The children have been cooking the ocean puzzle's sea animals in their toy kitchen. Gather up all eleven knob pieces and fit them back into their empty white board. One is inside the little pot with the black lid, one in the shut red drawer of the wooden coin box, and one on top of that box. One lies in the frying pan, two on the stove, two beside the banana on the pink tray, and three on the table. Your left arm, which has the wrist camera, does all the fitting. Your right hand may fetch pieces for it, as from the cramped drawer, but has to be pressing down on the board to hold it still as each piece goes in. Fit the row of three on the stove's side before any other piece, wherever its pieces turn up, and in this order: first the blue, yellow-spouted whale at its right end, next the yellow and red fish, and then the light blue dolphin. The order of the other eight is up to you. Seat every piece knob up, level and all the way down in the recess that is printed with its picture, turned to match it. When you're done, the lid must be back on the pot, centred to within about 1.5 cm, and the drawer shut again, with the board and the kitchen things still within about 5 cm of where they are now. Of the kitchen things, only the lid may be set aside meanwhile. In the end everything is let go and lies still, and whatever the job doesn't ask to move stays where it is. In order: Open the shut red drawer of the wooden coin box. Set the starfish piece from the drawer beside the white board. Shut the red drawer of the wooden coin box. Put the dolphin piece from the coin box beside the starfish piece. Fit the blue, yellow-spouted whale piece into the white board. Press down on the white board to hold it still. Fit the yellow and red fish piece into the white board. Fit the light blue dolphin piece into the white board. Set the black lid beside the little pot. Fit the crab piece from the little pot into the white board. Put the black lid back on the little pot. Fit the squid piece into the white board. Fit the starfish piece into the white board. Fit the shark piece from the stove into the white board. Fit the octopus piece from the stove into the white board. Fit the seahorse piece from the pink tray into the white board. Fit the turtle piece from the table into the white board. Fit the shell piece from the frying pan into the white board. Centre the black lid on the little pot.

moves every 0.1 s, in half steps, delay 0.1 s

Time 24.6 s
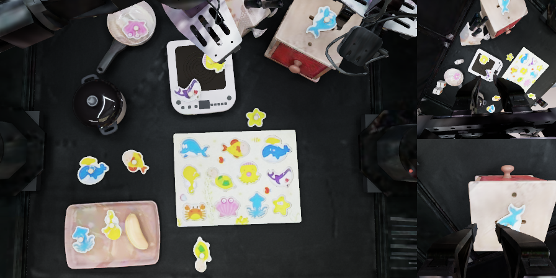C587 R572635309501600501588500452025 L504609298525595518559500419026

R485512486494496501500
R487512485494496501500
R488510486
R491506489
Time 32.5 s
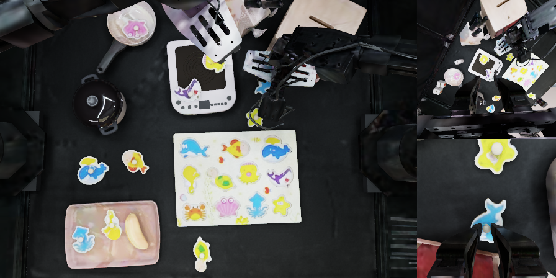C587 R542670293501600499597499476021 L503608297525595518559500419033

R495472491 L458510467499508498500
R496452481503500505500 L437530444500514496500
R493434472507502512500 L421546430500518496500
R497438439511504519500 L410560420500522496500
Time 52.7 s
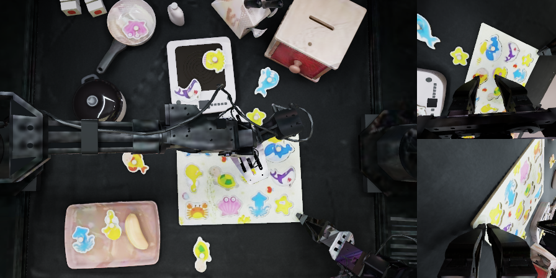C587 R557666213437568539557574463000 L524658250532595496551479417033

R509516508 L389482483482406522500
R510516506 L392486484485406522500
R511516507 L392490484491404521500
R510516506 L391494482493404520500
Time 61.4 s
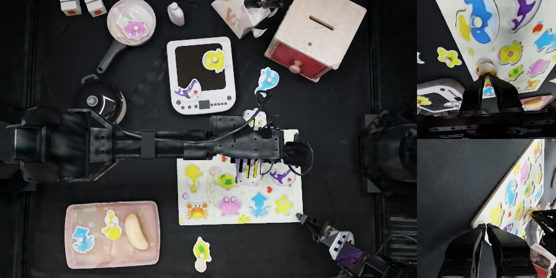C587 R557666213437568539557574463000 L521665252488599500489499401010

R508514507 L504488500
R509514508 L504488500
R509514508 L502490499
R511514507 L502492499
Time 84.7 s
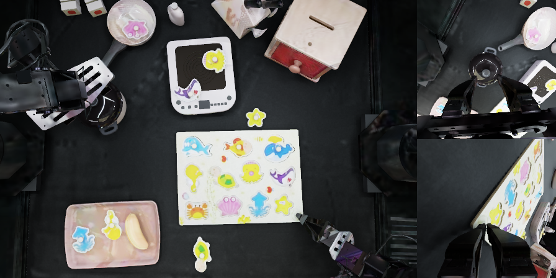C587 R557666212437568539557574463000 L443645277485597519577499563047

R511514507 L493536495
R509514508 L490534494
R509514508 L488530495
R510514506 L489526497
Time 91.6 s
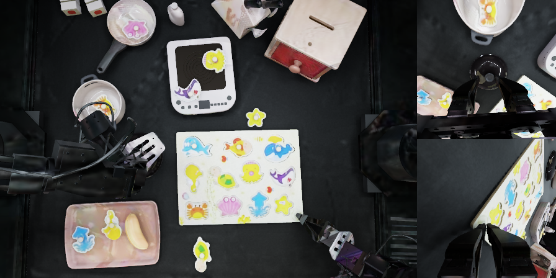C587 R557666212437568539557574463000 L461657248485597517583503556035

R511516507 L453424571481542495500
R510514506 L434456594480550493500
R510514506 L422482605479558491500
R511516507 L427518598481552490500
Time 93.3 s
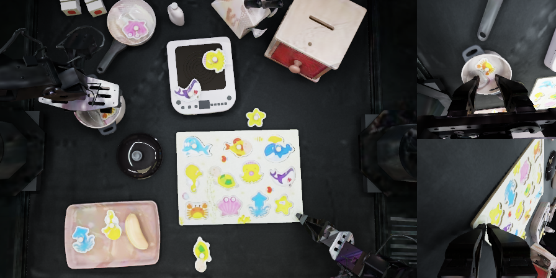C587 R557666212437568539557574463000 L442660276500600500600500495035

R510514506
R510514506
R509514508 L501508502
R511514507 L499516503
R511514507 L499524503503500501500
R510514506 L498528504
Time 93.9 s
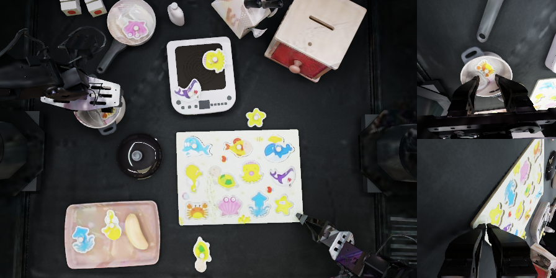C587 R557666212437568539557574463000 L442663276500600501600500495035

R509514508 L498526501
R510514506 L497524499
R511514507 L497520499
R509514508 L499516498
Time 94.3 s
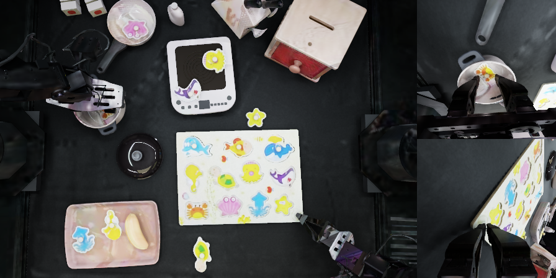C587 R557666212437568539557574463000 L442667277500600501600500495035

R509514508 L499510498
R511514507 L496508498
R511514507 L496504498
R511516507 L497502499
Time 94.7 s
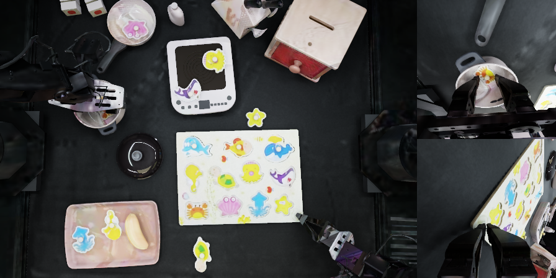C587 R557666212437568539557574463000 L442668277500600501600500495035

R510514506
R511514507
R509514508
R509514508
R511514507
R511514507
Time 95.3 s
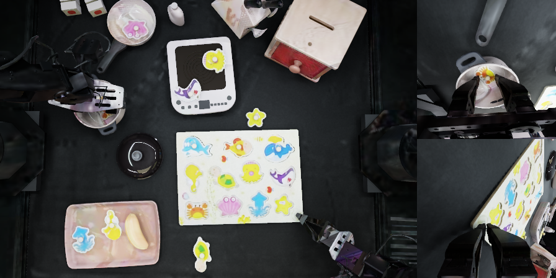C587 R557666212437568539557574463000 L441668277500600502600501495035

R511514507
R509514508 L501500497500500500466
R510516506 L501500497499500498466
R511516507 L501500497501500497479
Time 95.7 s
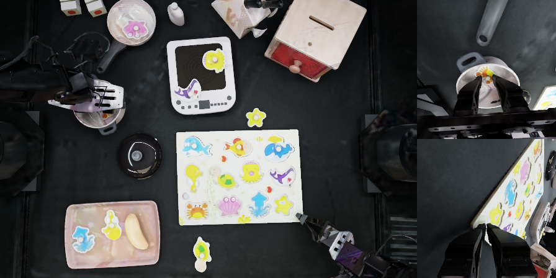C587 R557666212437568539557574463000 L441668277499600502600501496010

R510514506 L501500497500500500492
R509516508 L501498497500500500492
R509516508 L501496497500500500492
R511516507 L502484499
R510516506 L502470499
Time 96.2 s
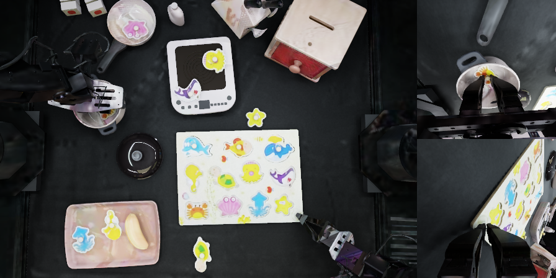C587 R557666212437568539557574463000 L441668277499600501600501496010

R511514507 L505438501
R511516507 L508414502
R511516507 L520414498502510496492
R511516507 L525426490502518496492
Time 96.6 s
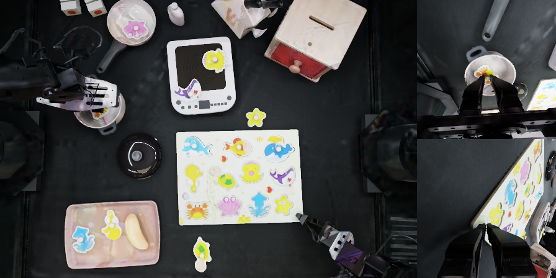C587 R557666212437568539557574463000 L440658276498600501600502496010

R511516507 L545448467503538501492
R511514507 L564464447504554502492
R511514507 L590476420504580507492
R510516506 L605484402505598509492
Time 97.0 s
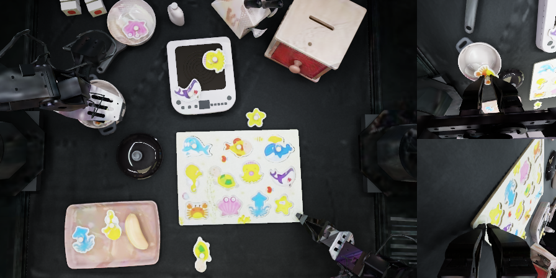C587 R557666212437568539557574463000 L448651267496600503594505467010

R509516508 L610488395503608512492
R511516507 L609488393501612513492
R511516507 L607490397499612514492
R511516507 L608490399497610515492
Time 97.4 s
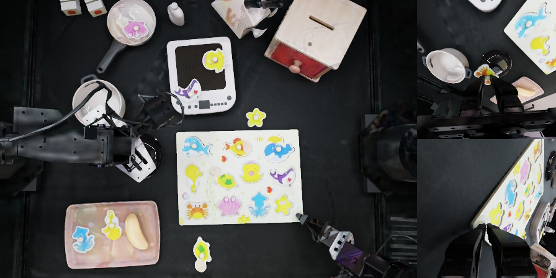C587 R557666212437568539557574463000 L468651247489599509543513411010

R509516508 L608494396495610519492
R511516507 L609494393493608520492
R511516507 L606500395492600518492
R510516506 L601502398491594517492
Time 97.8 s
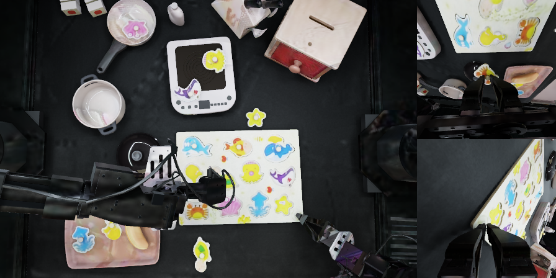C587 R557666212437568539557574463000 L483653231483598513485511402010

R509516508 L584510414491576512492
R511516507 L570518429492560509492
R511516507 L552528449492544507492
R511516507 L538536466494536506492
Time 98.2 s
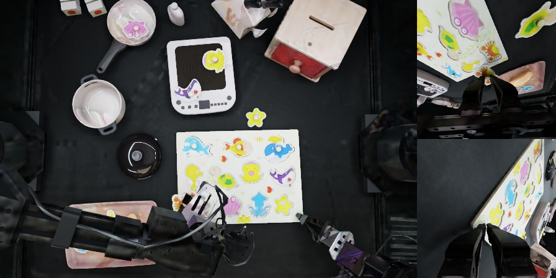C587 R557666212437568539557574463000 L494659219479596517446503416010

R510514506 L526526478496522500492
R511516507 L519514485497510495492
R511516507 L516496488498504492492
R511516507 L513488490499504494492
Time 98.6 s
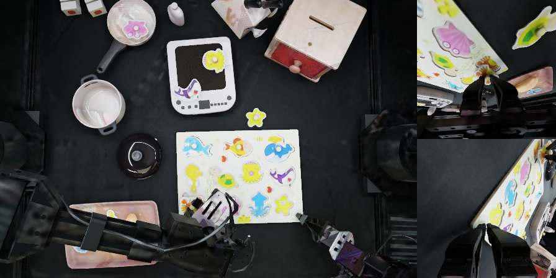C587 R557666212437568539557574463000 L496665218478596517440501420010

R511516507 L510484490497504495492
R509516508 L510480490497504495492
R511516507 L510480490497504495492
R510514506 L510480490497502495492
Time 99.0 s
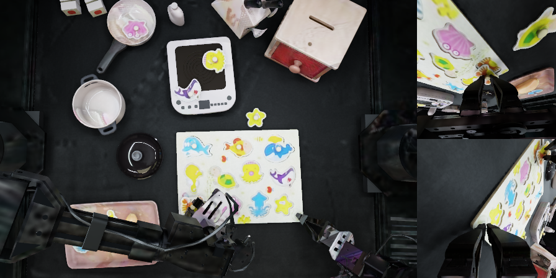C587 R557666212437568539557574463000 L496666218478596518439501421010

R510514506 L511482491497502495492
R511516507 L508486493
R511516507 L505486497
R511516507 L502488496
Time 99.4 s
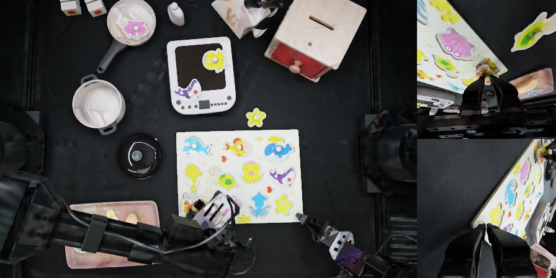C587 R557666212437568539557574463000 L497665217480596517438501421010

R509516508 L503488498
R510516506 L502492499
R511516507 L502496499
R511516507
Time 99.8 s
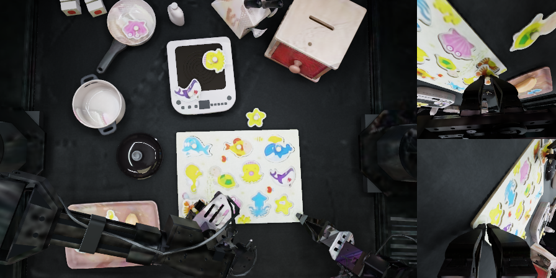C587 R557666212437568539557574463000 L497664216480597517438501421010

R510514506
R511516507
R511516507 L501504497
R510514506 L503506494
R511516507 L502508492
R511516507 L501512490502502499492
R510514506 L499516494
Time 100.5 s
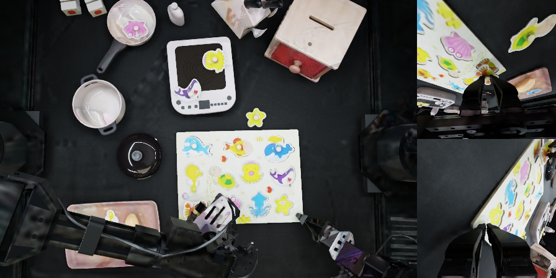C587 R557666212437568539557574463000 L498663215482597516438502422010

R511516507 L497518495
R511514507 L496516500
R511516507 L497516502
R509516508 L498516504
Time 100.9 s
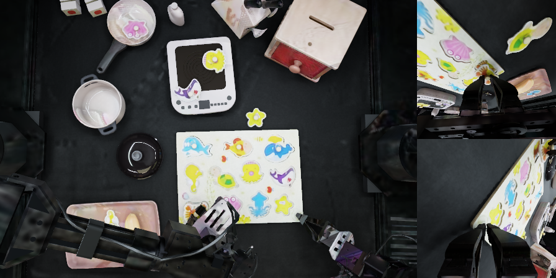C587 R557666212437568539557574463000 L498663214483597516437502422010

R511516507 L498516504
R511516507 L496516505
R511516507 L498512504
R511514507 L497508502
R510514506 L498504501
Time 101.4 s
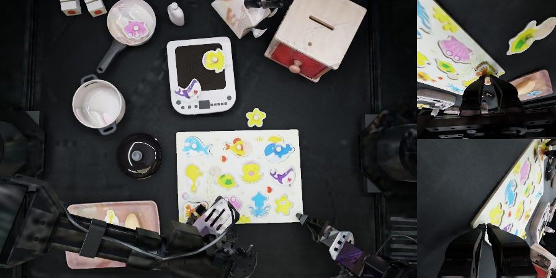C587 R557666212437568539557574463000 L498665214482597517437502422010

R509516508
R509516508
R511516507
R511516507 L500504500
R510514506 L500510500
R511514507 L500512500
R511516507 L503508498
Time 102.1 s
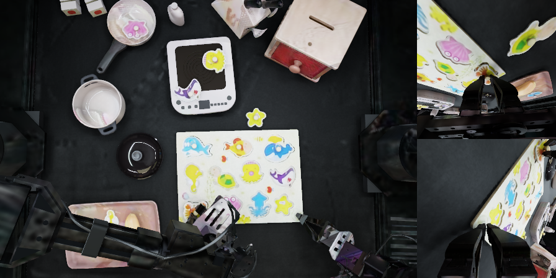C587 R557666212437568539557574463000 L498666214482597517438502422010

R511516507 L502504496
R511516507 L505502497
R511516507 L505500497
R511516507 L505502497
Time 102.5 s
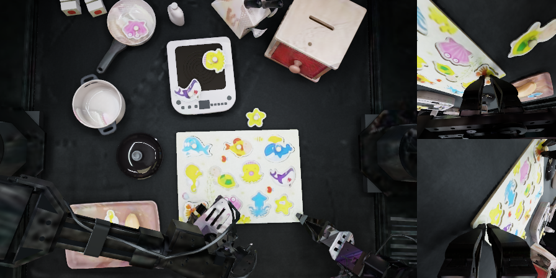C587 R557666212437568539557574463000 L498667214482597517438502422010

R511516507 L502504496494498494492
R511516507 L501506497489500488492
R511514507 L497506499487500485492
R511514507 L497508502484500484492
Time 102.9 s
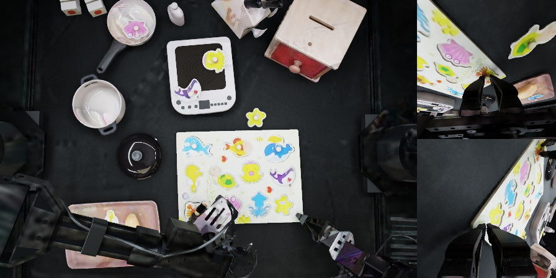C587 R557666212437568539557574463000 L498667214486598514438503421010

R510514506 L496508500483500482492
R509516508 L495510503483500482492
R510516506 L497508502484502484492
R511516507 L495508503484502484492
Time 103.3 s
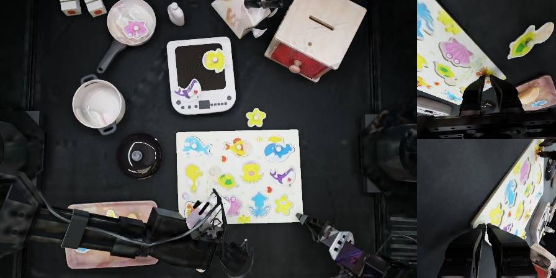C587 R557666212437568539557574463000 L498668214498600504439502421010

R511516507 L495506503490502490492
R511516507 L495504503495500496492
R510516506 L495504503
R511516507 L495504503
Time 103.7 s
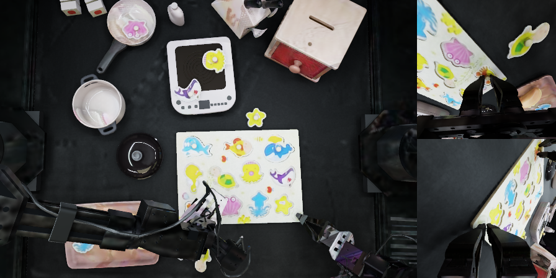C587 R557666212437568539557574463000 L498669214502600501438502421010

R511516507 L495504503
R511516507 L495504503
R510516506 L495504503
R511516507 L495504503
R511516507 L495504503
R511516507 L495504503
R510516506 L494502501499500503517
R511516507 L495500503499500503517
R511516507 L495490503499500503514
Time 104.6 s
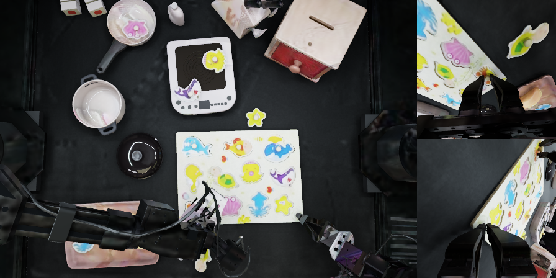C587 R557666212437568539557574463000 L498669214502600500439501421024

R511516507 L498478504
R511516507 L492460509499496498500
R511516507 L490442515499490494500
R511516507 L468438537498478489500
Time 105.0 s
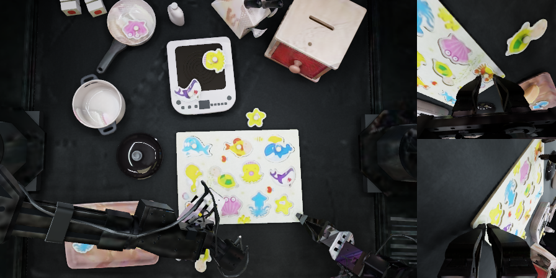C587 R557666212437568539557574463000 L495664215501600500441501419025

R511516507 L450444557499470487500
R510516506 L429454580496456481500
R511516507 L417460596496448477500
R511516507 L410468600494446478500
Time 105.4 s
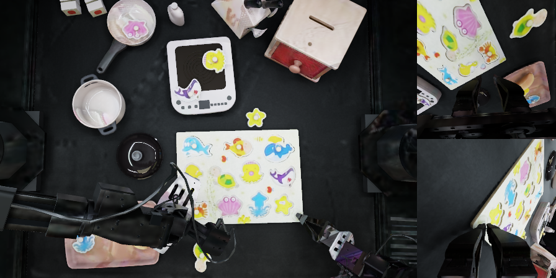C587 R557666212437568539557574463000 L485657225510600500461504408025

R511516507 L407476600492446479500
R511516507 L417484587493454483500
R510516506 L427488577494462485500
R511516507 L442500559494472490500
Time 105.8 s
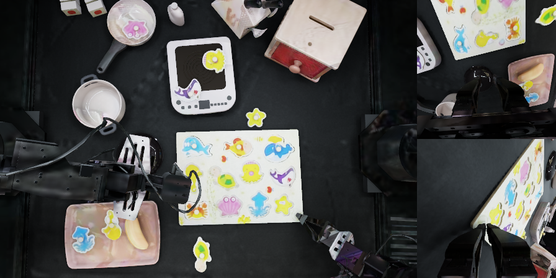C587 R557666212437568539557574463000 L471653241521598500489502401025

R511516507 L453508546496478493500
R511516507 L469516530496486498500
R510516506 L479520516497492499500
R511516507 L490516510
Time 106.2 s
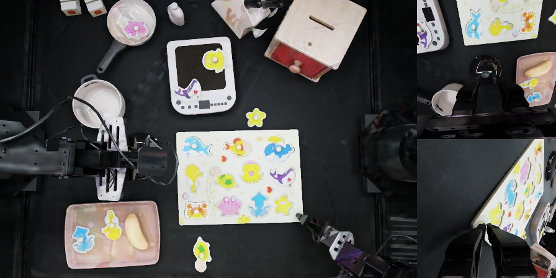C587 R557666212437568539557574463000 L465654246525597500499500400025

R511516507 L494510506
R511516507 L495506507
R511516507 L496506505
R510516506 L497506506
R510516506 L494508506
R511516507 L496506505
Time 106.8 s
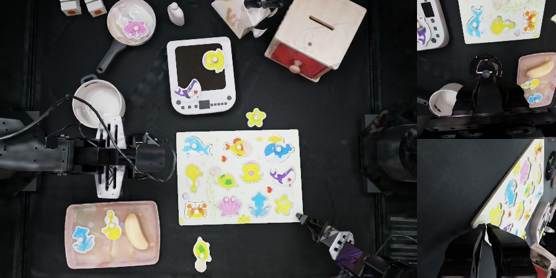C587 R557666212437568539557574463000 L464655247526597499500500400025

R510514506 L498504504
R511516507
R511514507
R511514507
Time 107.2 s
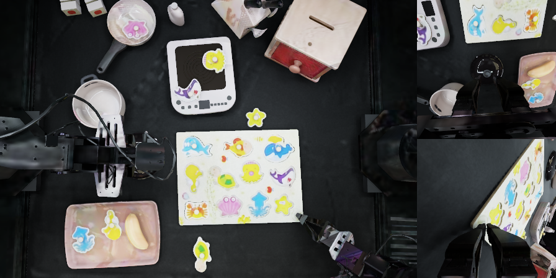C587 R557666212437568539557574463000 L464655247525597500500500400025

R511516507
R511516507
R511516507
R511514507
R511514507
R510514506 L496510498501500502522
R511516507 L495520499501500502522
R509514508 L494528497500502500513
R511514507 L494534497
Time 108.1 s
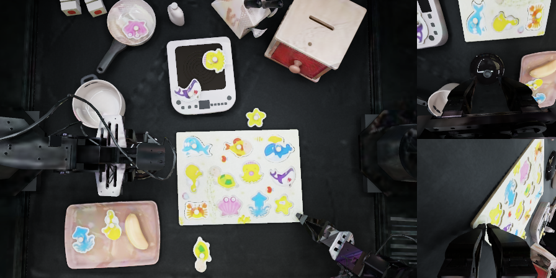C587 R557666212437568539557574463000 L463658247524597500499500400046

R510514506 L498532497
R511514507 L501528497
R511514507 L503520498
R510514506 L501516497
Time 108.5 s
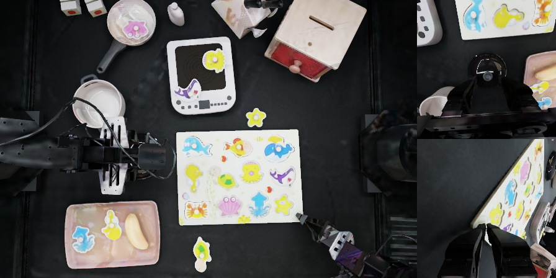C587 R557666212437568539557574463000 L463663247525597500499500400046

R511514507 L501512497
R511516507 L501508497
R511514507 L501504497
R511514507
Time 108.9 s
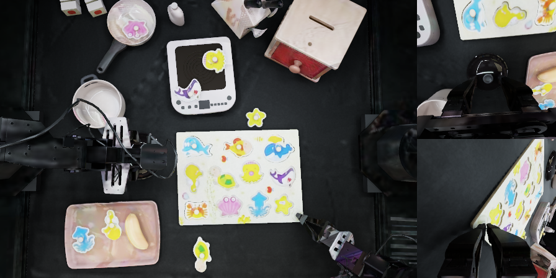C587 R557666212437568539557574463000 L464665247525597500499500400046

R511516507
R511514507
R511516507
R509514508
R511514507
R511514507
R511514507 L500500500500500500460
R510514506 L499500498500500500460
R510514506 L500500500500500500467
